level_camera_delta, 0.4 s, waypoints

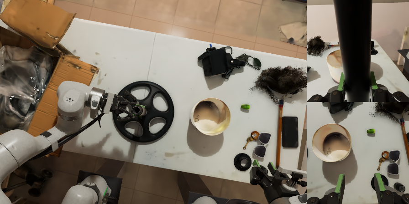R 396 776 -192, 9 86 50, 99 0 -17, 50. L -53 919 2, 96 10 -27, -27 0 -96, 38. Camera 1194, 0 100 4, 100 0 0

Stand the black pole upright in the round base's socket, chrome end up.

R500500500500500500499 L499502500500500501541
